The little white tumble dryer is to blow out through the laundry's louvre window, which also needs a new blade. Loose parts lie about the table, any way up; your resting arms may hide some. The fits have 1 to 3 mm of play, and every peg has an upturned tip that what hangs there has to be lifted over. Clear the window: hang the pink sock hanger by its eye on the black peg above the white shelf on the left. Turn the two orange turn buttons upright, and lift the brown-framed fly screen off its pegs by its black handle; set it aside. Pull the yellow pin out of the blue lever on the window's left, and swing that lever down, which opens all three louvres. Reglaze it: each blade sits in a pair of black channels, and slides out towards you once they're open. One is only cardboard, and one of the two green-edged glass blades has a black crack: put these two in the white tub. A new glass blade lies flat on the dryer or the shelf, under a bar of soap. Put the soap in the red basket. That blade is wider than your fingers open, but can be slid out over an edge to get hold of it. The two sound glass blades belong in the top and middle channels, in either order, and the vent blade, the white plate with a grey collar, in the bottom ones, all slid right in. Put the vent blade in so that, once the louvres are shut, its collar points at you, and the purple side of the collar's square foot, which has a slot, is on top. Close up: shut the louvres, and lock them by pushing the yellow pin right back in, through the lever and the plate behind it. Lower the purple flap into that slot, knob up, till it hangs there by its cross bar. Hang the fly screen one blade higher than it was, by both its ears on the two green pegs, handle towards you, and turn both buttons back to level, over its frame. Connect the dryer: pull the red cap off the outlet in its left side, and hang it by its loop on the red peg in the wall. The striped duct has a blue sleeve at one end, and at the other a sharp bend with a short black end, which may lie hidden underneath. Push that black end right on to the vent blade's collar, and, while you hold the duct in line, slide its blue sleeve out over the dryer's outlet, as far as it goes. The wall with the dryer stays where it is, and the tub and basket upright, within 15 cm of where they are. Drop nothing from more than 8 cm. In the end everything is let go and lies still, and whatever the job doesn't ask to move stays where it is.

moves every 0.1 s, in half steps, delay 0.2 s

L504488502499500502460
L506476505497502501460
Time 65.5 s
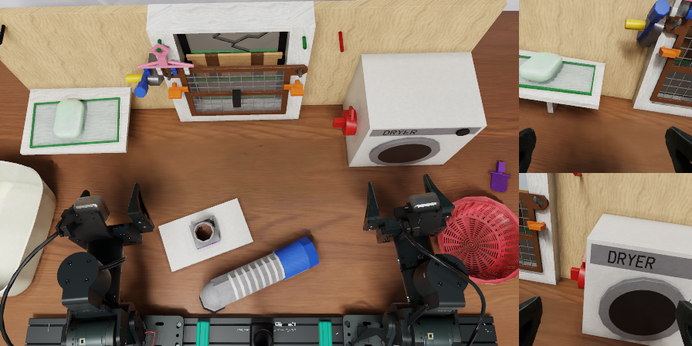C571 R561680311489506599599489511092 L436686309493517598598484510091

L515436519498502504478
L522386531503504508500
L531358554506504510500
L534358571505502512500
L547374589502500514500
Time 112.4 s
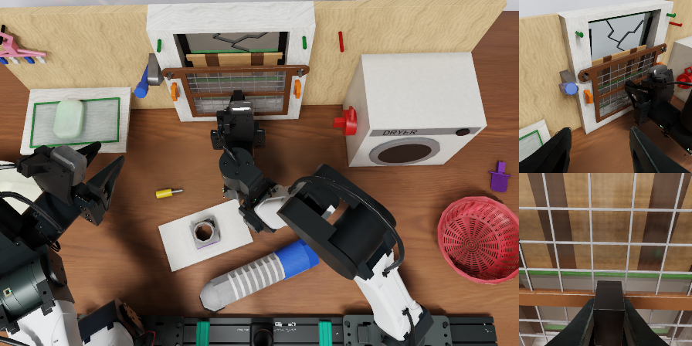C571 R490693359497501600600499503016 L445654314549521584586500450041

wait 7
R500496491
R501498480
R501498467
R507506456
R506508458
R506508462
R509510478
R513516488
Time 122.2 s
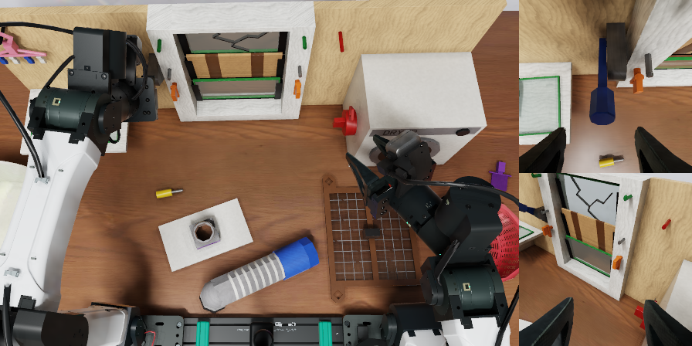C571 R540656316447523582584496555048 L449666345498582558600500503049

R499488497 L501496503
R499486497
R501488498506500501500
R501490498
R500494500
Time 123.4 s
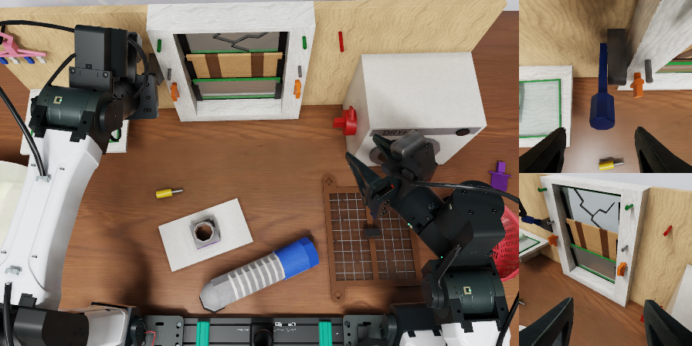C571 R540654316446520582583499555048 L449666346498581559600500503049

L499556520
L498564513494500499500
L496564504491500500500
L496548496491500500500
L494536490491500500500
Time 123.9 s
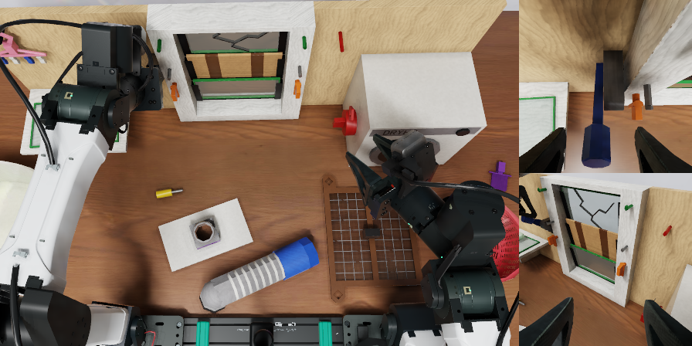C571 R540654316446520582584499555048 L450669353498578563600499503049

L494532490491500500500
L494530490491500500500
L494530490491500500500
L494530490491500500500
L496524491493500501500
L498516495
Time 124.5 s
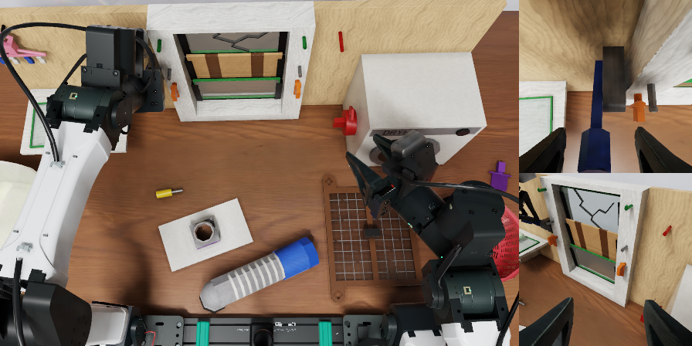C571 R540654316446520582584499555048 L450671353498579562600500503049

L497508496
L499504497
hold
hold
L498500499500500500495
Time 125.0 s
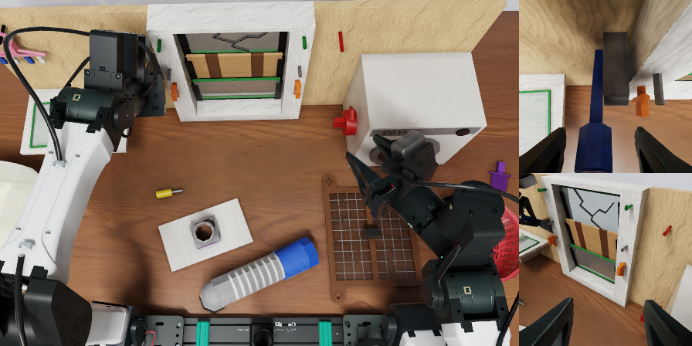C571 R540654316446520582584499555048 L450674352498580560600500503049

L498500499500500500495
L498498499500500500495
L498498499500500500495
L498498499500500500495
L500498500500500500495
L498498499500500500495
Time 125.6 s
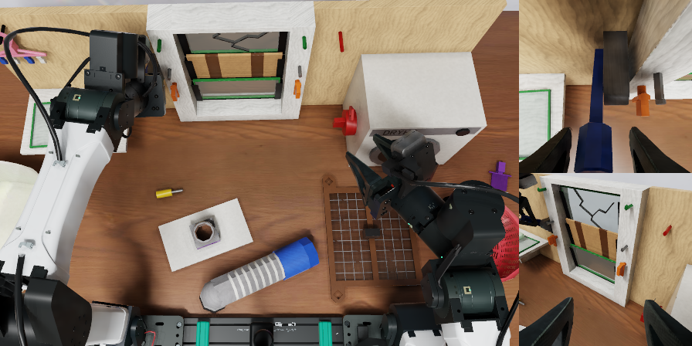C571 R540654316446520582584500555048 L450674352498580560600500503040

L498498499500500500495
L500498500500500500495
L500498500501500498495
L500498500501500498495
L500498500500500500495
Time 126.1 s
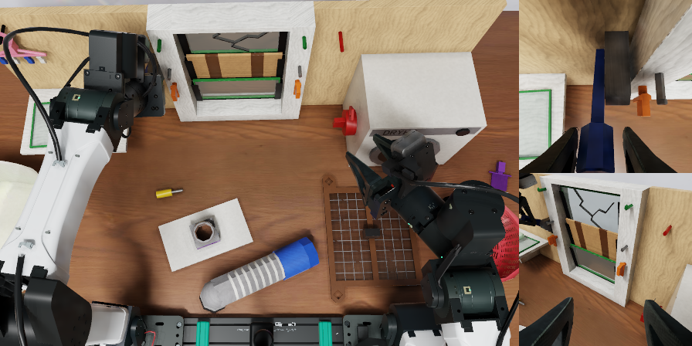C571 R540654316446520582584500555048 L450674352498580560600500503031

L502498501500500500495
L502498501500502500495
L502496501500500500495
L502496501500500500495
L504496502501502498495
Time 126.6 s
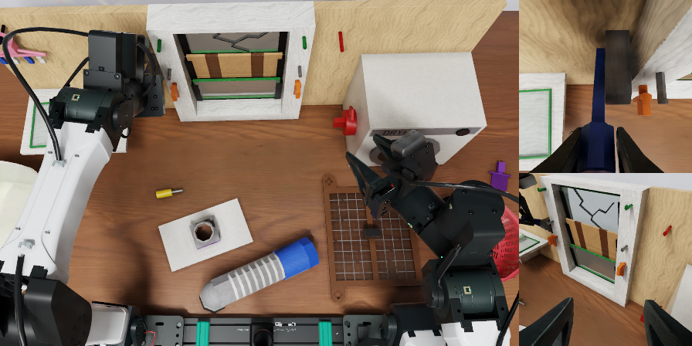C571 R540654316446520582584499555048 L449674352498580559600500503022

L504496502501502498495
L504498500501502498495
L504500500504502500495
L504504497507502499508
L504512493513500500500
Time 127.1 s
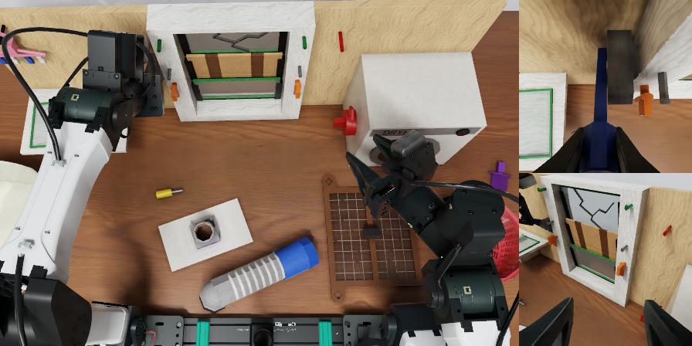C571 R540654316446520582584499555048 L449674352498580559600500504020

L501518489518500500500
L499526488520498501500
L498530486518498500500
L499536484517498502500
L499540484517498502500
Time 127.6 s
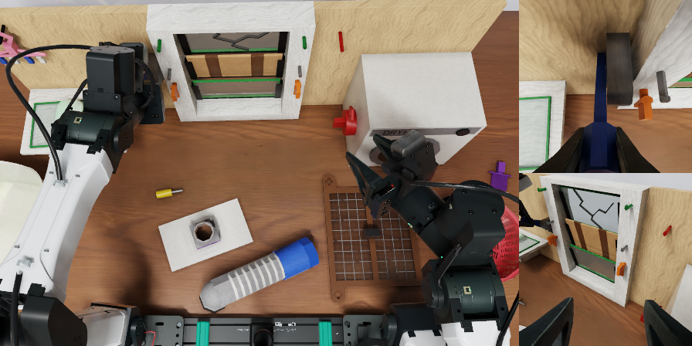C571 R540654316446520582584499555048 L449675351499572569600499503020

L499544484516498504500
L498546486514498503500
L499550488514498503500
L499554488514498503500
L500556491513498502500
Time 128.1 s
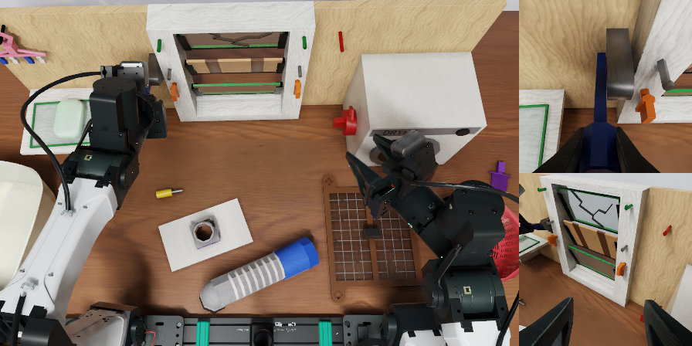C571 R540654316446520582584499555048 L449679350499559581600499503020

L499558493510498503500
L498560495510498503500
L499562497508498502500
L498562499508498502500
L498560499508498502500
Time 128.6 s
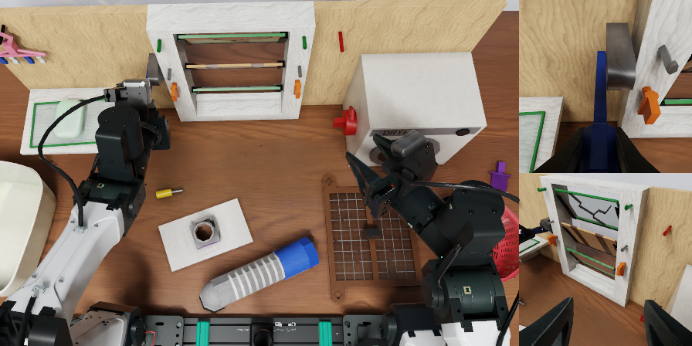C571 R540654316446520582584499555048 L449683350498545589600499503020

L500500500500500500500
L500500500500500500500
L500484500
L502484501508500497500
L500484500508500497500
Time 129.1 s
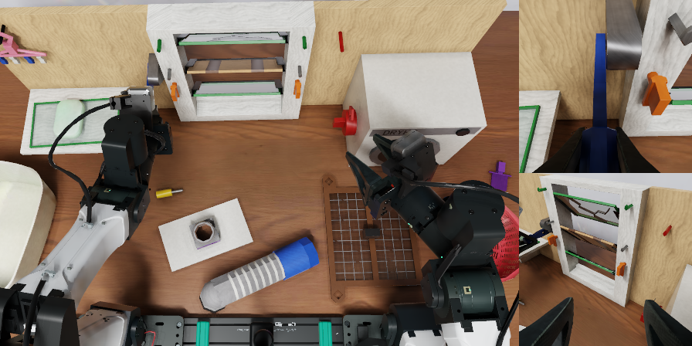C571 R540654316446520582584499555048 L449688350498544590600500503020

L501488498504500497500
L501492494499498497500
L502496496505498498500
L501502498512498499500
L500508500516498499500
L500514500516498499500
L501520503513498500500
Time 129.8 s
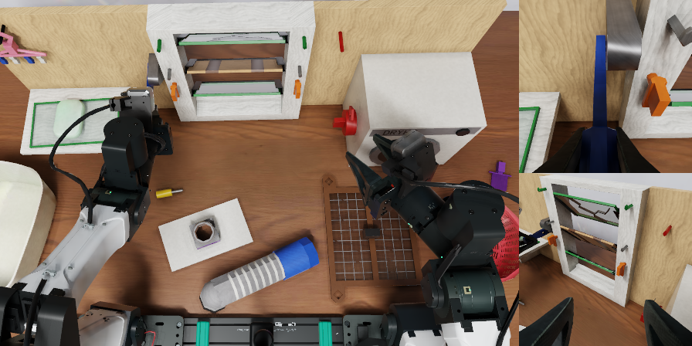C571 R540654316446520582584499555048 L449688350498541591600499503020

L500522504511498501500
L500522504511498501500
L499522506512498499500
L501520507512498499500
L501520507512498499500
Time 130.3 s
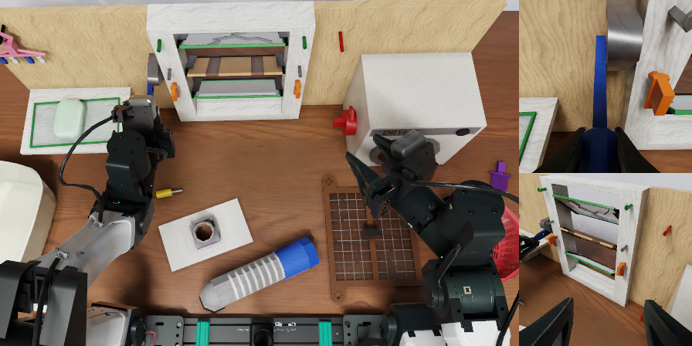C571 R540654316446520582584499555048 L449690351498531595600499502020

L501516507512498499500
L501514507512498499500
L500514509512498499500
L500514509512498499500
L500512509513498500500
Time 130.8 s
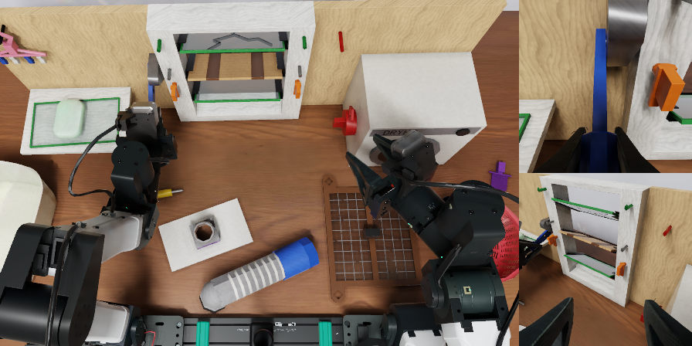C571 R540654316446520582584499555048 L449694352498522597600499503020

L500510509513498500500
L501512512512498499500
L501512512512500499500
L500512513509500500500
L501514516
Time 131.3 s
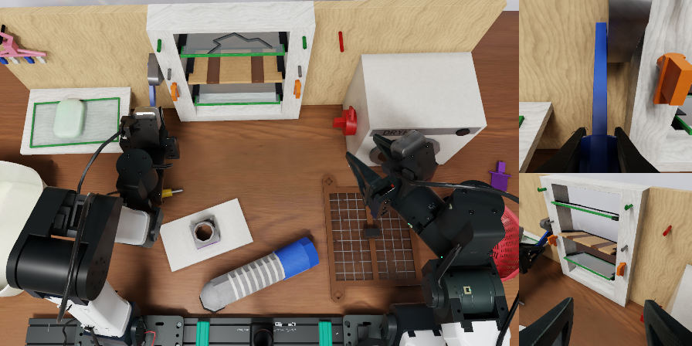C571 R540654316446520582584499555048 L449697354497514599600499503020

L503512515
L504506511
L503502508
L503502508
L504502509
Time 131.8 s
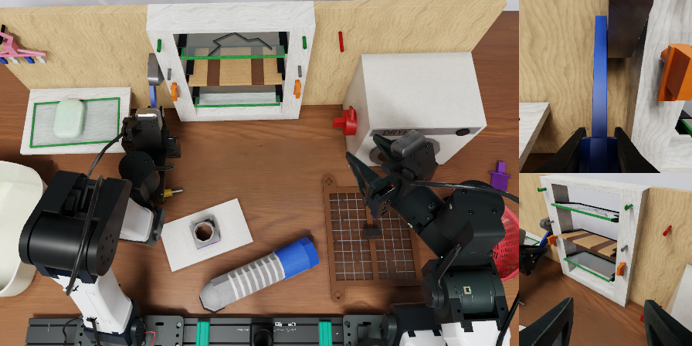C571 R540654316446520582584499555048 L449698355497511599600499503020

L504502509
L504502509
L503502508
L503502508
L504502509
L504502509
L504502509
L504502509
L504502509500500500522
L504502509500500500522
L501502503500500500511
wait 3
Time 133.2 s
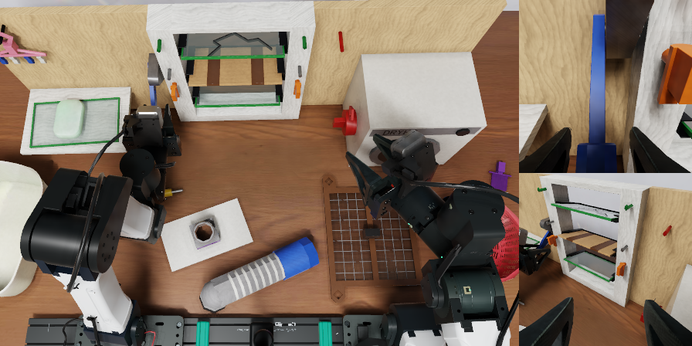C571 R540654316446520582584499555048 L449699356497511599600499503041

hold
L499498484500500500494
L500496469500500500494
L504490439
L509476420504500502500
L532438442513504509500
L546420472515504519500
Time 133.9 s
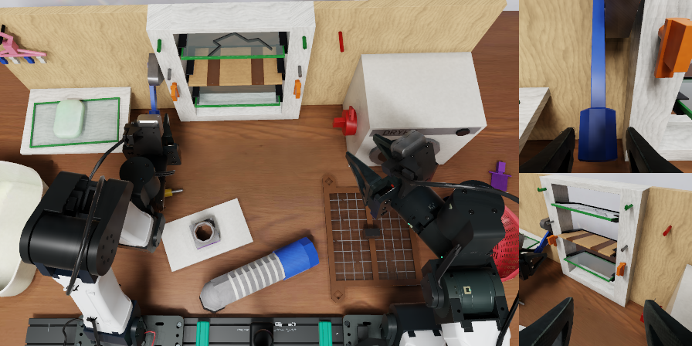C571 R540654316446520582584499555048 L449701353498514599600499502036

L572398491517506533500
L604368499520516544500
L638344503518528565500
L670320505516542580500
L689314508509558597500
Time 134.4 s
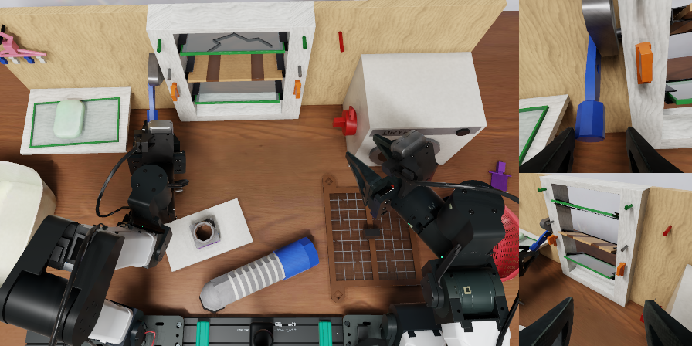C571 R540654316446520582584499555048 L451693345484517597597522512036

L710318510500574606500
L674354501490564616500
L581412496489528629500
L551420497495516621500
L547412497503512609500
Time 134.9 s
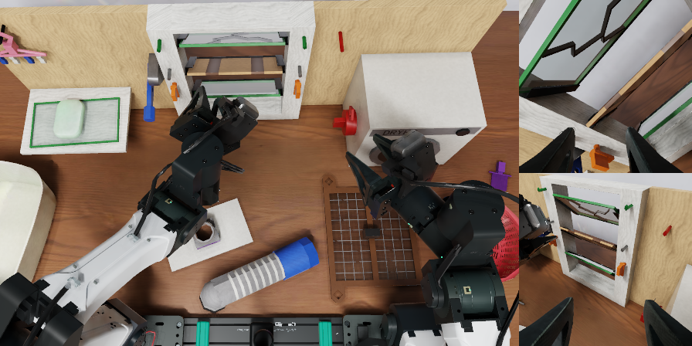C571 R540654316446520582584499555048 L481669347502521598561577482036

L530436520506506581500
L517462542506502559500
L502486544504498536500
L495494536503498520500
L488488523504496509500
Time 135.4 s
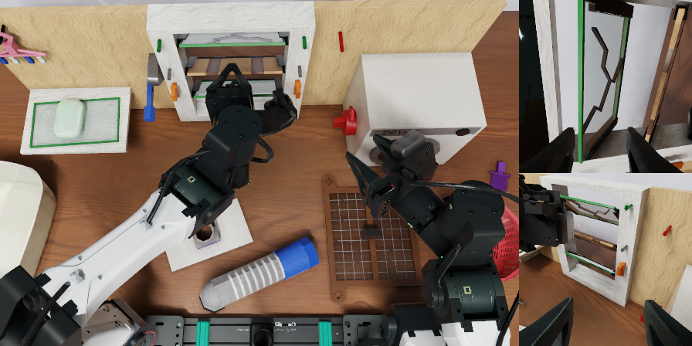C571 R540654316446520582584499555048 L491658350500523597507597477036

L491480513
L495480506
L496480504
L496482504
L496482504
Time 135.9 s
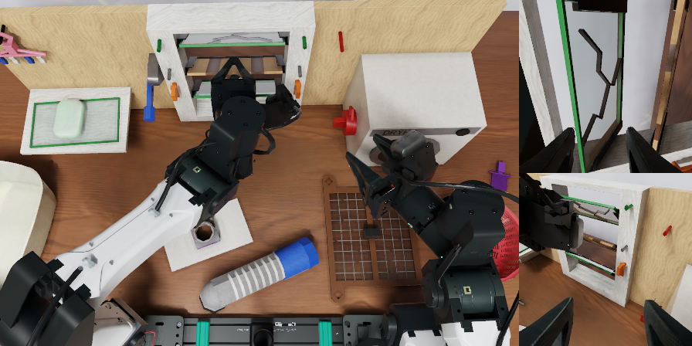C571 R540654316446520582584499555048 L491659353498523597500597477036

L494486504
L494492504
L495496502
L497496501
hold
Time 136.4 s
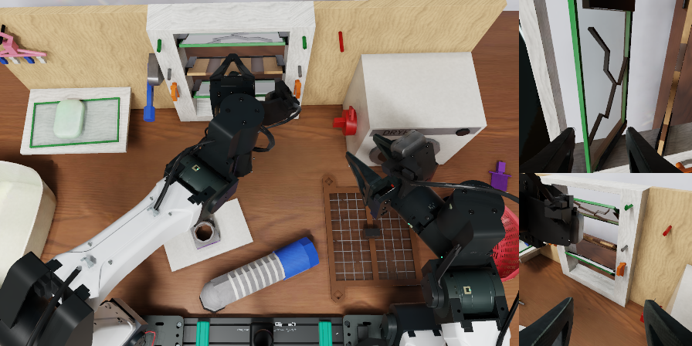C571 R540654316446520582584499555048 L490658354498522598501598478036

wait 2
L497504510498498499500
L497512523496498500500
L498520539
L501530547493502501500
L505528543495504502500
L509520536496506500500
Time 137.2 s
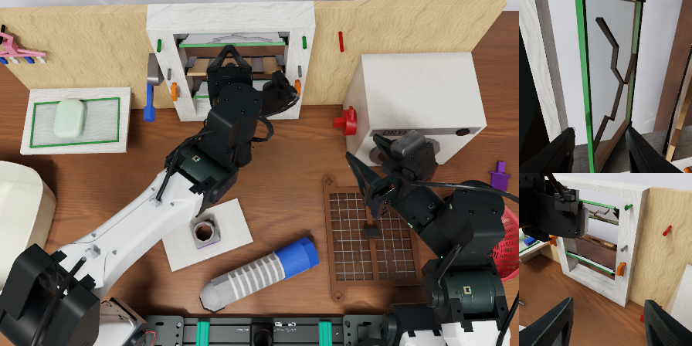C571 R540654316446520582584499555048 L489658359495522597502598478036

L512514522497506501500
L511512510497506501500
L510510503497506501500
L511508501
L508508502
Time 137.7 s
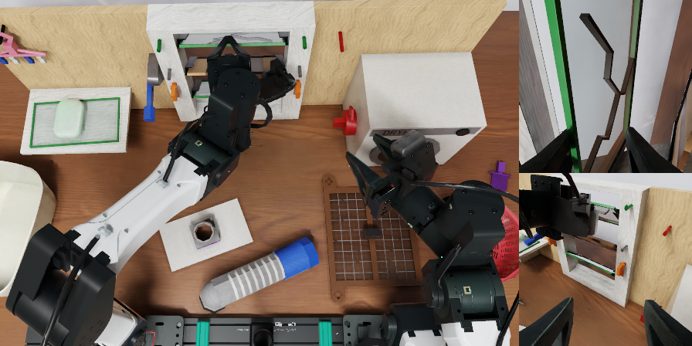C571 R540654316446520582584499555048 L488660364495523597502597477036

L508508502
L506510501
L504508500
L503506499
L503506499
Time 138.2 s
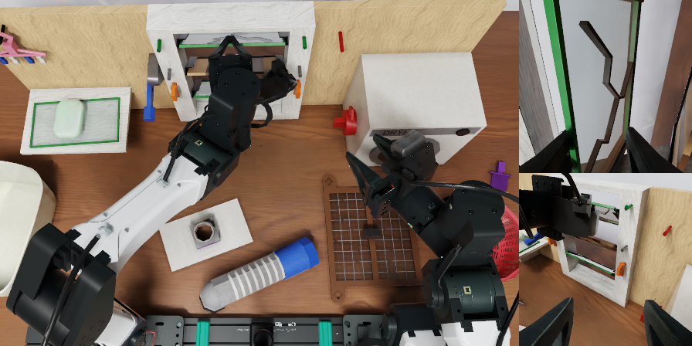C571 R540654316446520582584499555048 L489660364496523597502597477036

L503506499
L503506499
L503506499
L503506499
L503506499
L503506499
L502506501
L502506501
L500504500
L500504500
L500504500
L500504500
L500504500
L500504500
L501504498500500500464
L501504498500500500464
L500522496494500504488
L501520498496500498489
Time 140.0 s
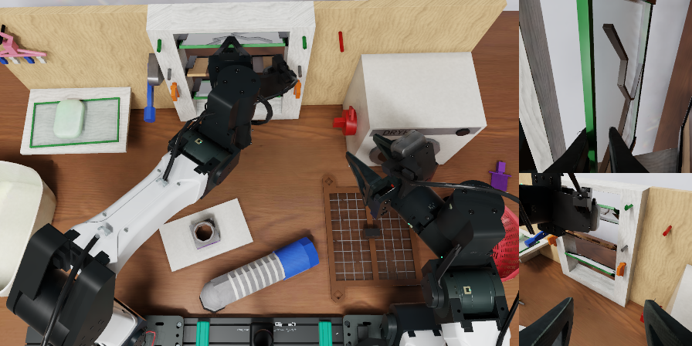C571 R540654316446520582584499555048 L489658365496521598502598479012

L500520500496502498489
L500518500496502498489
L500518500
L500518500
L500518500
L500518500
L500518500
L500518500
L500518500
L500518500
L500518500
L500518500
L500518500
L500518500
L500518500
L500518500
L500518500
L500518500
L500518500
L500518500
L500518500
L500518500
L500518500
L500518500
L500518500
L500518500
L500518500492502498490
L500516500490502497490
L502510501486502497490
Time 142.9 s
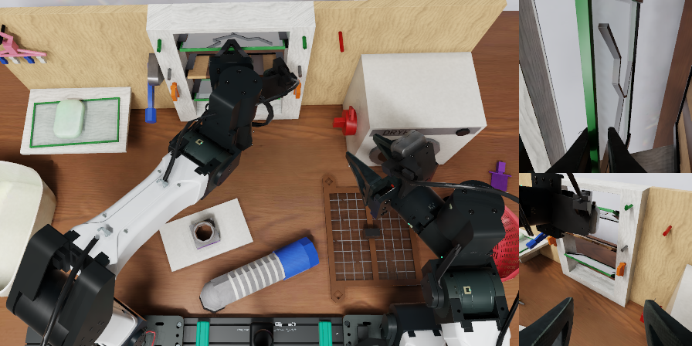C571 R540654316446520582584499555048 L489659364496523597501597477011

L502496505486500497494
L501488507484500496500
L501490507484500496500
L502490505484502496500
L502490505484502496496
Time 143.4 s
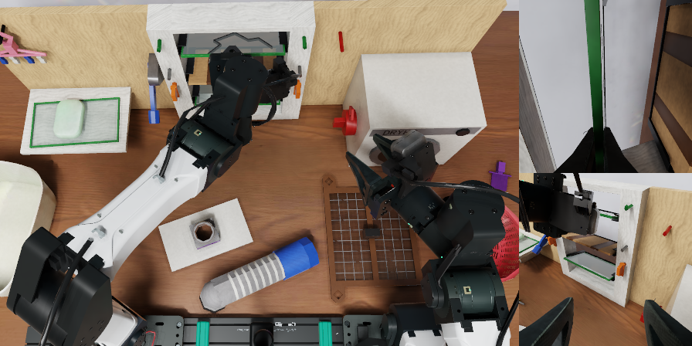C571 R540654316446520582584499555048 L490660363497535594501594465005

L503490504484502496496
L504490502483502498496
L504490502483502498496
L504490500483502498496
L504492500486502497496
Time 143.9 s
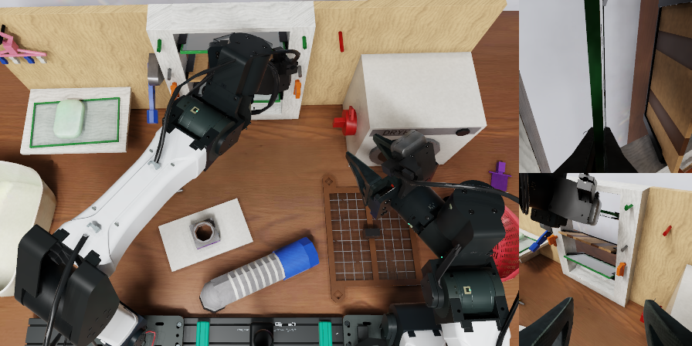C571 R540654316446520582584499555048 L490659364497548588501588452005

L504492497490502497496
L504494497495502497496
L504494497
L504494496
L504494496
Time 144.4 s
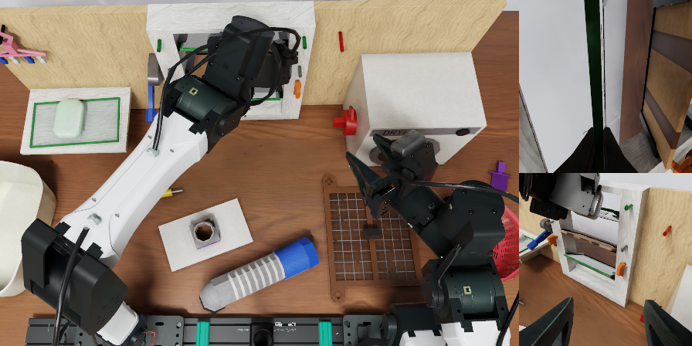C571 R540654316446520582584499555048 L489659364497556583502583444005

L504494496
L502496496
L501496498
L501496498
L501496498
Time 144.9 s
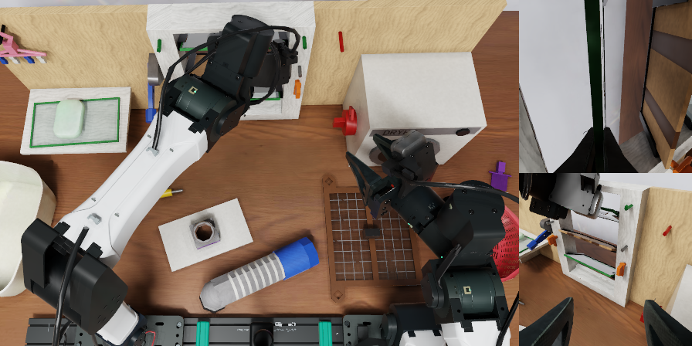C571 R540654316446520582584499555048 L489659364497556583502583444005

L501496498
L501496498
L501496498
L501496498
L501496498
L501496498
L500488487
L500478473
L499464453
L500448433
L503436414
L504432408
L501432406504496500496
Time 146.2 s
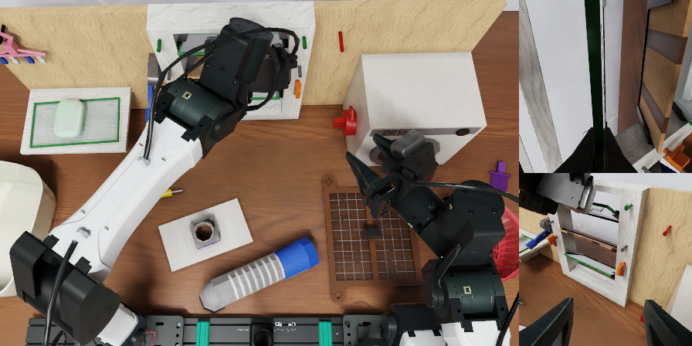C571 R540654316446520582584499555048 L489655358499558582502582443005

L501432406504496500496
L477454417500492500496
L454472432497486501496
L405480457498472499496
L370492461496464500496
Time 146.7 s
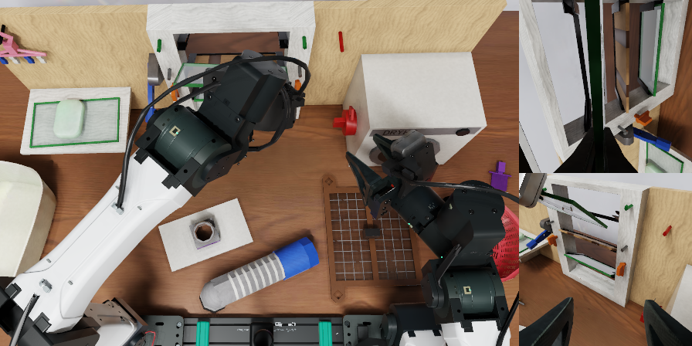C571 R540654316446520582584499555048 L490649338499565576497576435005

L344508463493454501496
L335520463489450504496
L337526464489448504496
L337528464492446503496
L338526465495444502496
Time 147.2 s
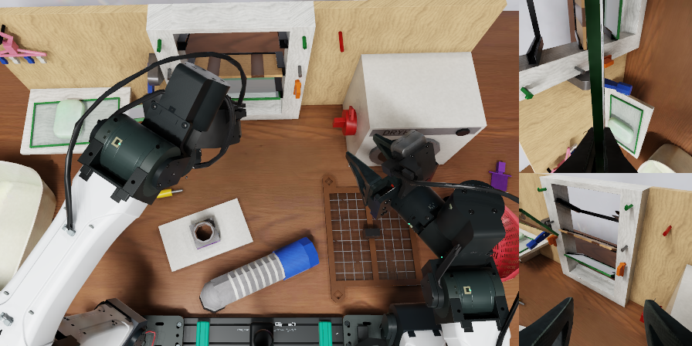C571 R540654316446520582584499555048 L468653329484575564508566425005

L337528462496442503496
L337528464500440504496
L336530462502438505496
L337528462506438505496
L337526462508438506496
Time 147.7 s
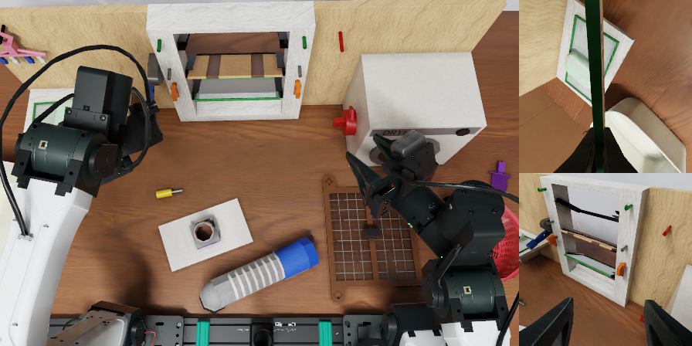C571 R540654316446520582584499555048 L433664320464584541541554427005

L338526456509440509496
L337524449510440512496
L343526438508442511496
L345526430508444511496
L360530427506448510496
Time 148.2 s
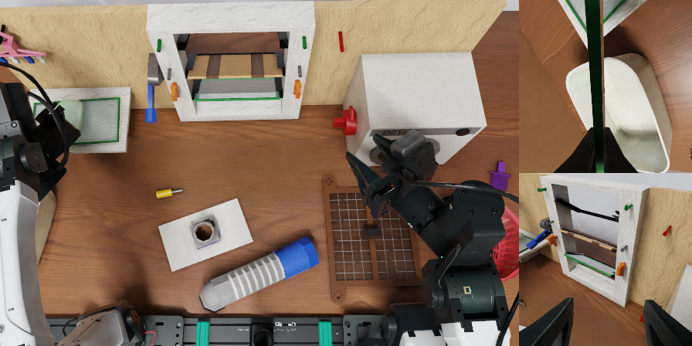C571 R540654316446520582584499555048 L400673312451584525571555455005

L376534426504452509496
L408550438501464507496
L431560451499472506496
L460554468496484504496
L477544479495492506496
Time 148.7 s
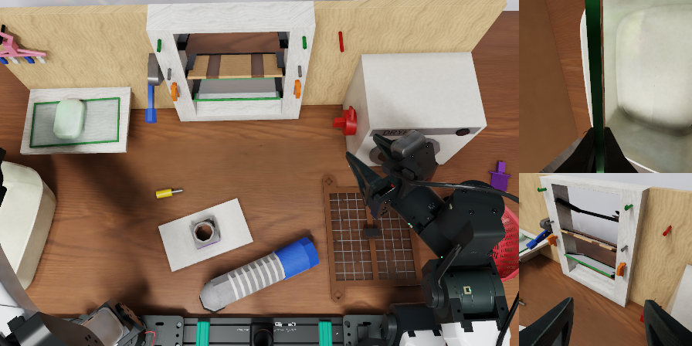C571 R540654316446520582584499555048 L376680300444582514580558486005

L484520487495494509496
L485506486495494511496
L482496486495494511496
L482496486495494511496
L482496486495494511496
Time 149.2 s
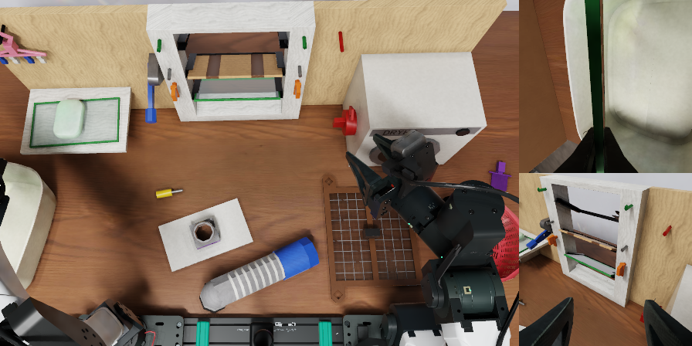C571 R540654316446520582584499555048 L374688298446583513582556489005

L482496486495494511496
L485496486493494510496
L488496485494496508496
L491496491495496506496
L496498494
hold
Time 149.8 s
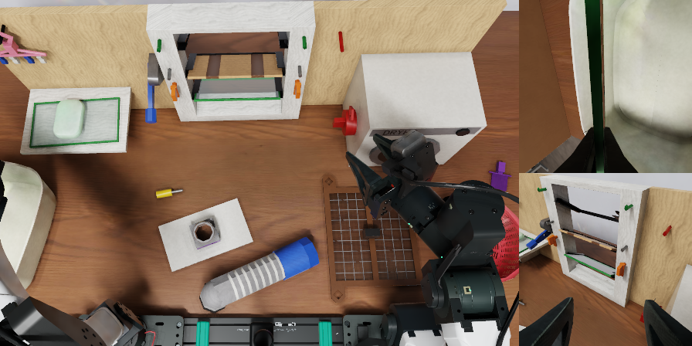C571 R540654316446520582584499555048 L372687297442581511580558489005

hold
hold
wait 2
L501514503
L499526502
L501554503
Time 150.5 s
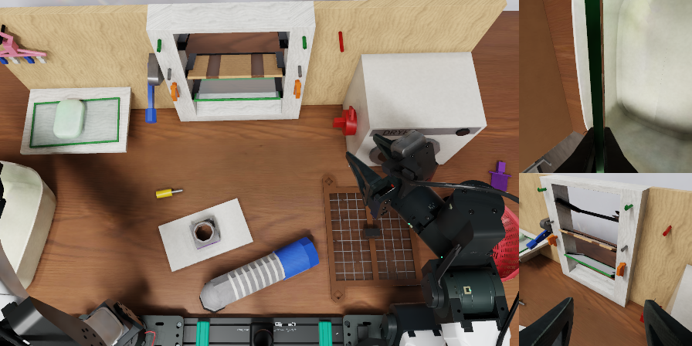C571 R540654316446520582584499555048 L372687296441580509580560489005

L501578503
L504586500
L506582496
L504564497
L502552501
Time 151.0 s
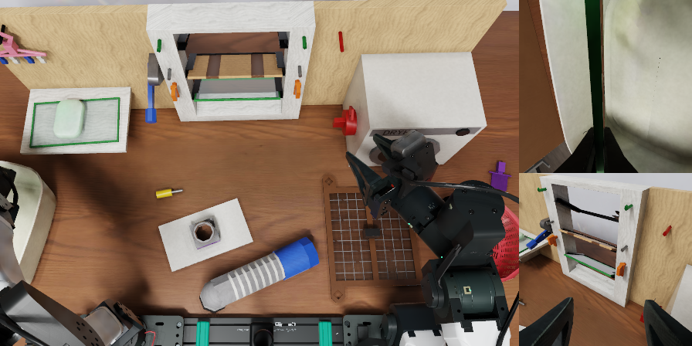C571 R540654316446520582584499555048 L371700296440580509579560490005

L502540501
L502530501
L502518501
L502508501
L502504501
